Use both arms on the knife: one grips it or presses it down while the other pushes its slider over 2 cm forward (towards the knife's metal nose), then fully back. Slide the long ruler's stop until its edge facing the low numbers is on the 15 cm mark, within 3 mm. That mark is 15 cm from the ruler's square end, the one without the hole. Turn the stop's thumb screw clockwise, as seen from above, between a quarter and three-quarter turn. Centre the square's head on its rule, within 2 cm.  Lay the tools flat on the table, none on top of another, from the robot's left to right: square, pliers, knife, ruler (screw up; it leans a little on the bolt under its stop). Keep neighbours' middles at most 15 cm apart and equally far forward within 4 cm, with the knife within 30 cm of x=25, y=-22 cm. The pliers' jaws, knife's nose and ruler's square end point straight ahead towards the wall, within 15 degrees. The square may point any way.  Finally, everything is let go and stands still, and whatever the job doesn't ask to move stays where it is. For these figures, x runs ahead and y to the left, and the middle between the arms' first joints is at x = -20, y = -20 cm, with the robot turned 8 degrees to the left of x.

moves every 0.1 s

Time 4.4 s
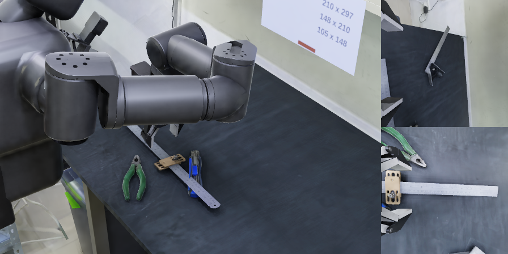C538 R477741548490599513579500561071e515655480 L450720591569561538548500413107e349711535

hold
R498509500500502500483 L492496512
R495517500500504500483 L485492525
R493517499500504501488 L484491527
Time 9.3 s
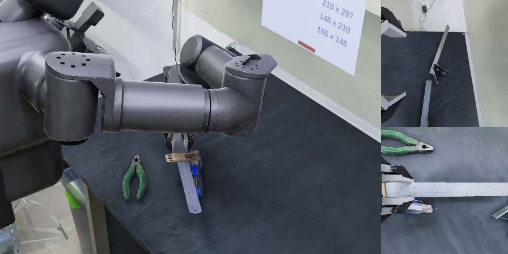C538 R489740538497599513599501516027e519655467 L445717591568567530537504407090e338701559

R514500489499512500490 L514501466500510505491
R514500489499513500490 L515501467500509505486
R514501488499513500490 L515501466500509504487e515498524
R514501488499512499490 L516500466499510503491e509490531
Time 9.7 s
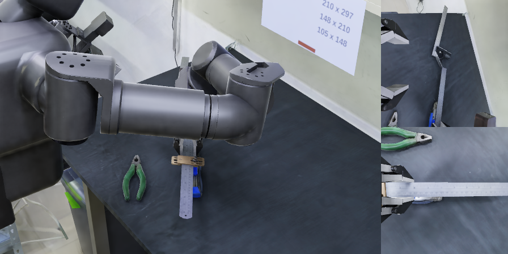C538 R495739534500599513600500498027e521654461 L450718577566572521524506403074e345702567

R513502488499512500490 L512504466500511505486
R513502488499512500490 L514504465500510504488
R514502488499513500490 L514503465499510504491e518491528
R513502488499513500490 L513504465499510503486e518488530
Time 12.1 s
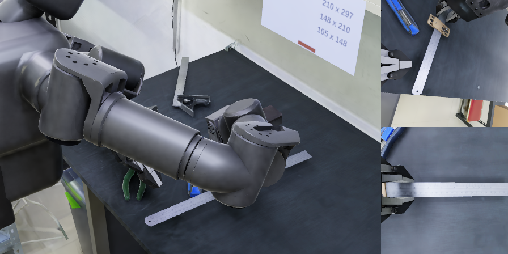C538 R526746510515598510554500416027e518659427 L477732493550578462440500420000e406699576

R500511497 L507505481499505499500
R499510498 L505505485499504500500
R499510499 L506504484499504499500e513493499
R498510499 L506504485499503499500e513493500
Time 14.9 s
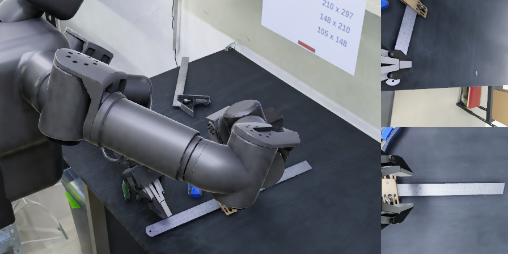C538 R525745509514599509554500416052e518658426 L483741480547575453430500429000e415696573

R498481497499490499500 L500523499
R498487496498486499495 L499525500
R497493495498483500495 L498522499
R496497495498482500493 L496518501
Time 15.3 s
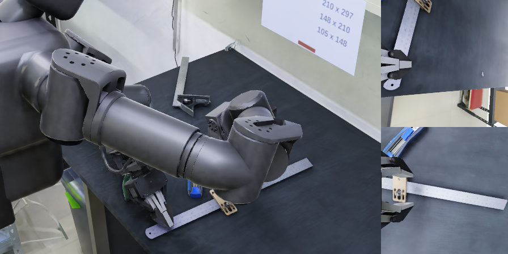C538 R523741507511599509570498429047e519655426 L484749480547575453430500429000e413697573

R496498494497483500495 L495515503
R495498494497482500494 L495510503
R496498495497482500500e501502504 L495509503
R495498495498482500494e501502504 L495509503
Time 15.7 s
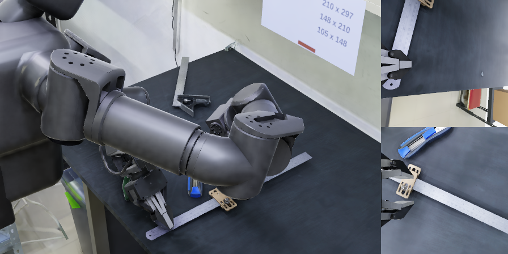C538 R521741504509599507586496449041e519654428 L484750480548574452429500429000e413697573

R494499496498483501495 L495509503
R495498495498484500493 L495509503
R497497497498486500495 L495509503
R497497497499488500500 L495509503
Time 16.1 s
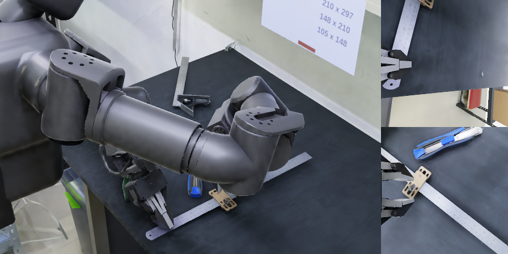C538 R519741501506600505595496469034e520654429 L484750480548574452429500429000e413697573

R498498499499490499500 L495509503
R497498498499490500500 L495509503
R497498498499489500500 L495509503
R498497499499491499500 L495509503
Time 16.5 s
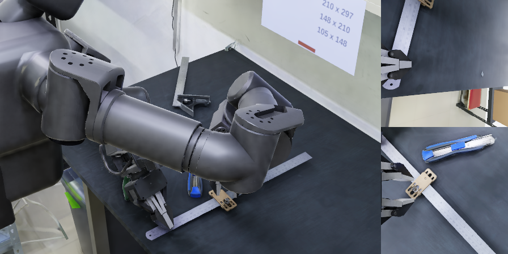C538 R518741500505600504598496482034e520654430 L484750480548574452429500429000e413697573

R499497501499480499500 L495509503
R500498502499468498500 L495509503
R499497504499464498500 L495509503
R496497503498463499500 L495509503
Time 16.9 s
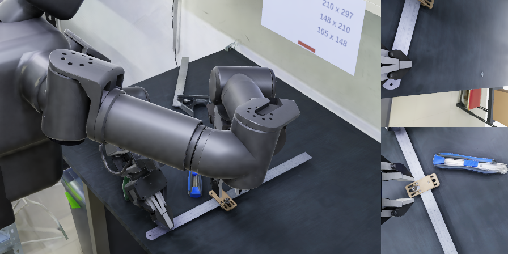C538 R518741500505600504597494522034e521652432 L484750480548574452429500429000e413697573

R497497501498461498500e504469499 L495509503
R498497498498458497500e503464496 L495509503
R499498494497473498500 L495509503
R500499493498491499500 L495509503
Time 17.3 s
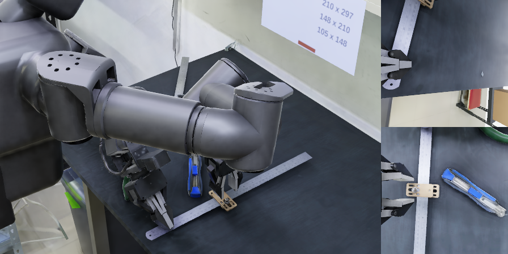C538 R517740500505600504580494560034e521643431 L484750480548574452429500429000e413697573

R502499500 L495509503
L495509503
L495509503
L495509503
L495509503
L495509503
R500508500500500500490 L495509503
R499517500500500501491 L495509503
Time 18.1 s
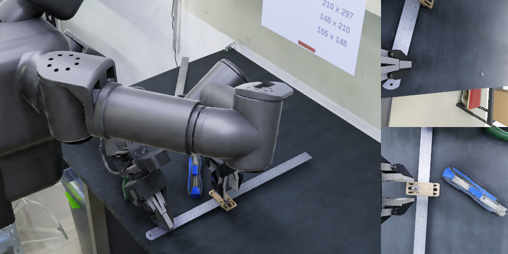C538 R518742501506600505580492560029e521644432 L484750480548574452429500429000e413697573

R498522498499500501493 L495509503
R499521498 L495509503
R499513499499500501475 L495509503
R499505498499500501475 L495509503
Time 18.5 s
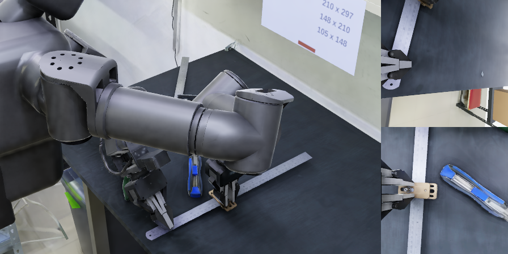C538 R518748501505600504580493560012e522646433 L484750480548574452429500429000e413697573

R500501499500500500485 L495509503
R499501499500500500492 L495509503
R499501499500500500492 L495509503
R500501499500500500492 L495509503
R501499500 L495509503
R502496501 L495509503
R512497508 L495509503
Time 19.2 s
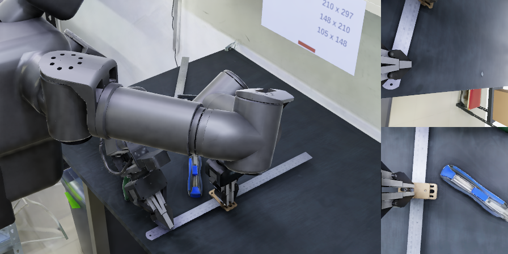C538 R518748501504600504580494560009e522646434 L484750480548574452430500429000e413697573

R523497515 L495509503
R530497520 L494509503
R530498520 L494509503
R528498519 L494509503
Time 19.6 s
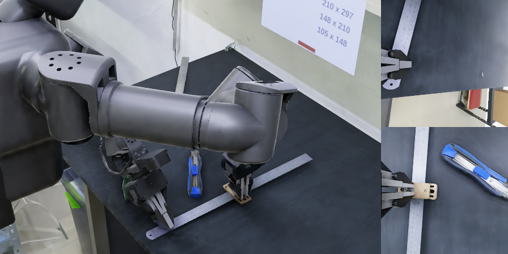C538 R528748507504600504580495560009e522645438 L484750480548574453430500429000e413697573

R525498516e501504509 L494508502
R521497513e500505507 L494508502
R512498509 L494508502
R509498508 L494508502
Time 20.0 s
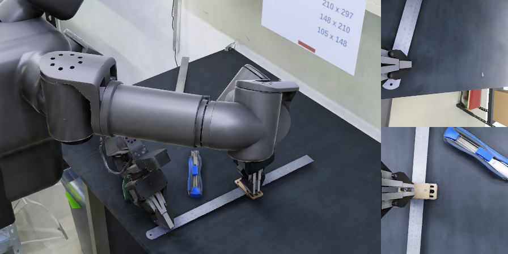C538 R534748510504600504580494560009e523646441 L484750480548574453430500429000e413697573

R510498508 L494508502
R510498508 L494508502
R509498507 L494508502
R508498506 L494508502
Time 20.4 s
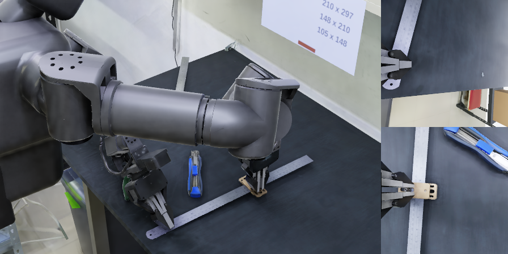C538 R537748512504600504580494560009e523646442 L484750480548574453430500429000e413697573

R507498506 L494508502
R507498505 L494508502
R507498505 L494508502
R507498505 L494508502
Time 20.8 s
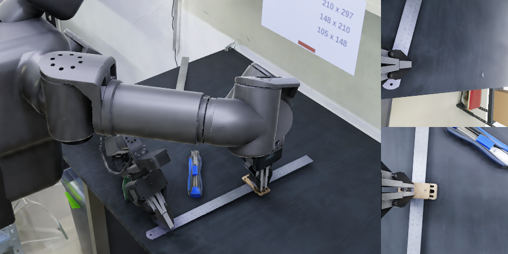C538 R539747514504600504580494560009e523647444 L484750480548574453430500429000e413697573

R505498504501518500492 L494508502
R503498503501537501492 L494508502
R501497505502544502492 L494508502
R500498505503544502492e491543506 L494508502
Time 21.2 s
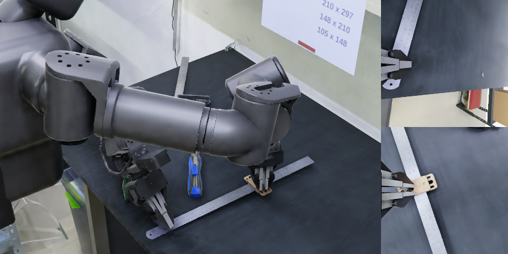C538 R540747513505600502599494514009e522655447 L484750480548574453430500429000e413697573

R500498505504544502492e486552505 L494508502
R499499504504545503492 L494508502
R499499503504548504492e487534500 L494508502
R499499501503554504492e490525488 L494508502
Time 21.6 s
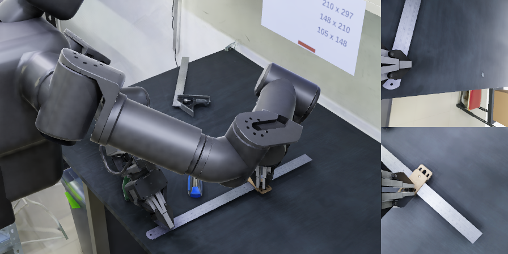C538 R539747515506600505594496467009e518669447 L484750480548574453430500429000e413697574

R501498499503562504492e490522476 L494508502
R504498493501568505492e489521466 L494508502
R505499486499570507492e488520462 L494508502
R501501484498563508492e487517465 L494508502
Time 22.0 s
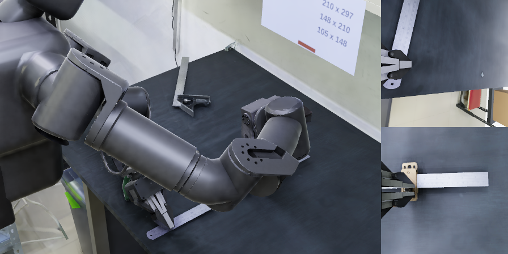C538 R541747516506600506546502411009e514675439 L484750480548574453430500429000e413697574

R497501490499536505492 L494508502
R495501496500512502492 L495508502
R498499500 L495508502
L495508502
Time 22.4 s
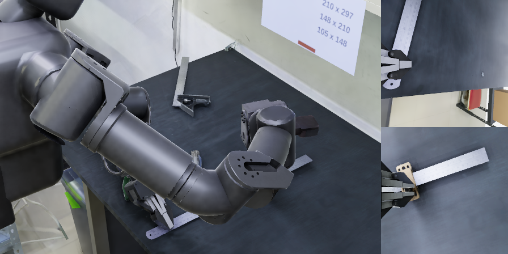C538 R539747514504600504526503404009e512677434 L484750480548574453430500429000e413697574

L495508502
R501498501 L495508502
R501498501 L495508502
L495508502
R500499501500500500524 L495508502
R500499501500500500524 L495508502
R500499500500500500520 L495508502
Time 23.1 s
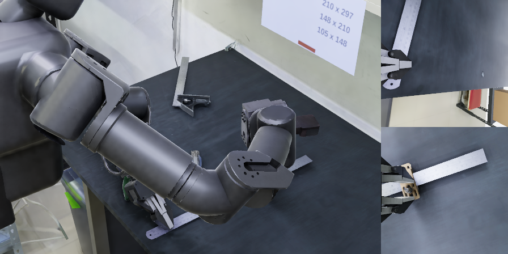C538 R540747514504600504526503403028e512677434 L484750480548574453430500429000e413697574

R500501500500500500506 L495508502
L495508502
L495508502
L495508502
L496503500
L498499497
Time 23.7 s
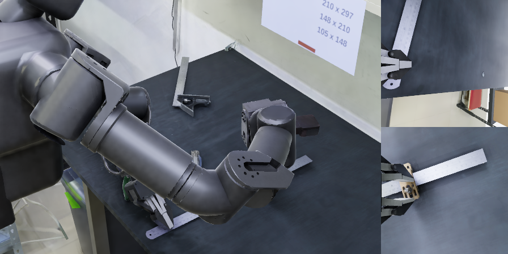C538 R540747514504600504526503403031e512677434 L484750480547575453430500429000e413697573

R497489497501496500500 L499481499501500502514
R495478494502492500500e507482487 L500464501501501501505
R496480491504489499508e507479483 L509465513501502499507
R495489490504488499508 L515477525501503500500
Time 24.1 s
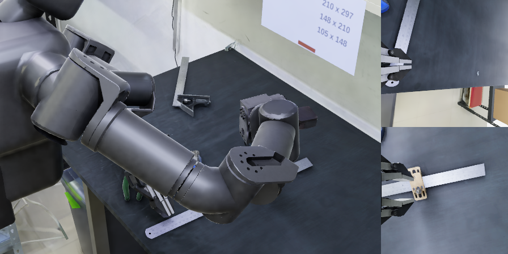C538 R537741512504600509537507407036e514672429 L484740483545576453428499430006e416694575

R493496489503489499506 L514487530503502501505
R493496491504489499507 L515490531503502501512
R492497491504489499505 L515492532503503501511
R493496491504489499500 L518493537504503501507
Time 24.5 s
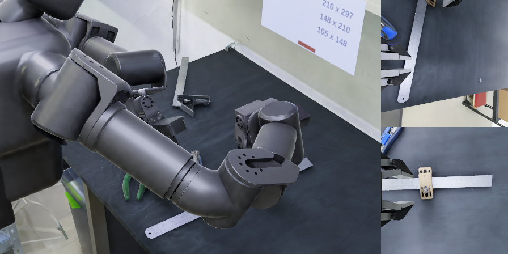C538 R534740509503599515552511415043e513669424 L490737495541579454425500434017e418686582

R492496492504488499506 L517494536503503501511
R492496493504489498506 L517495536503503501510e501481514
R490496494504489498500 L515497536503503502507
R489497494504488498506 L515497535503503502511
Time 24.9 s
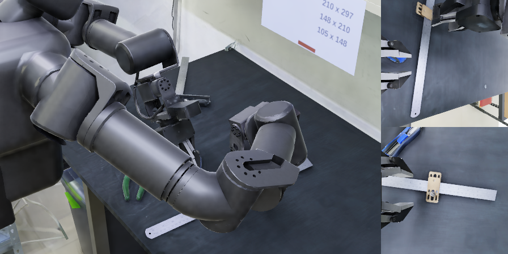C538 R530738507502598522566515426049e513667420 L497735508536581455422500438028e420678588

R490497495504489498506 L516498536504503501510
R490497496504489498500 L516499537504503502507
R489498497504489497506 L516501536503503502508
R488498497504489497505 L516502537503503502507
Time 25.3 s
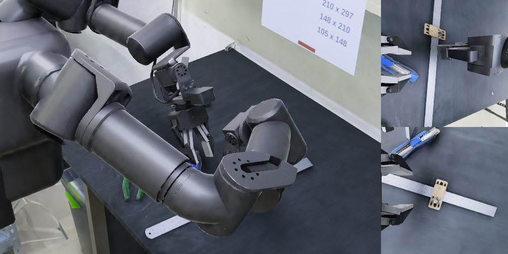C538 R526738506502596528577516439056e512665416 L503735522532584456419500442039e421670592

R486498497504488498500 L514504536503503502505
R492498498502493499500 L509502523
R492499499502494498506 L509503522502502501500
R489499500504491497506 L511504527502504502500
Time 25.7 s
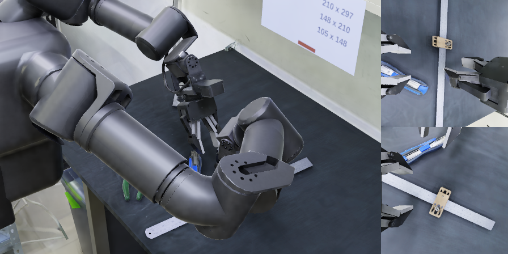C538 R522737506501595532585516449061e511664414 L508736533528586457416500445042e422665593

R486499500504489497500 L516505536503503502500
R483499501505487496505 L509503520e503499498
R479500503506484495500 L503502506e501504498
R475500504507484494506 L499501497
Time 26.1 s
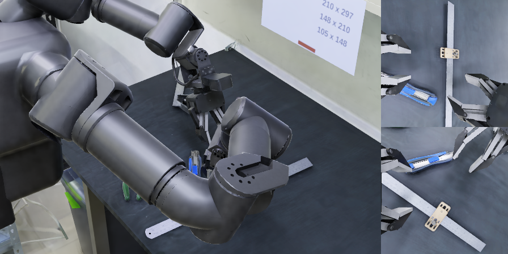C538 R515737507501592540594513469067e509663411 L511736540527587458416500446042e423664593

R474501505507484494500 L499501497
R474502506506485494500 L499501498
R477503506505487495500 L499501498
R480502505504490496500 L499500498
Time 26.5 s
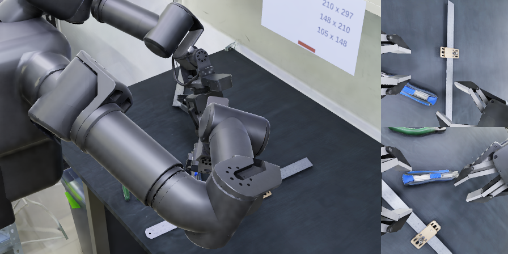C538 R507738511500588548599506489070e508663408 L511737540527587458416500446042e423664593

R484502503503493497500
R487502503502494498500
R490502502502495498500
R492502502502496499500
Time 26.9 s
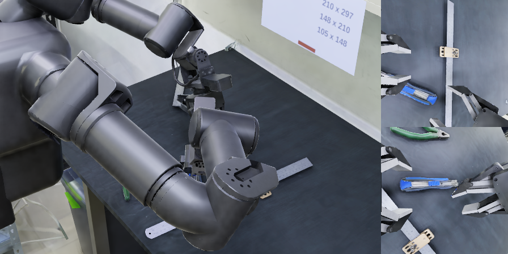C538 R503738512500586551600502497070e508664408 L511736540526587458415500447042e423664593

R492502501501497499500
R494501501501497499500
R494501502501497499500
R493501502501497499500
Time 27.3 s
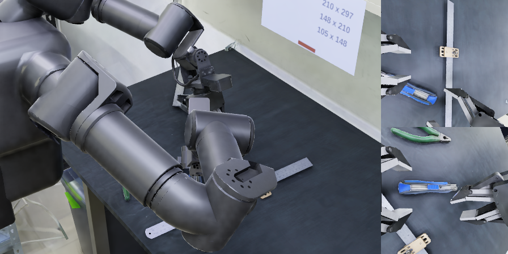C538 R501738513499585552600500501070e507664408 L511736540526587458415500447042e423664593

R494501502
R495500501
R498500500
hold
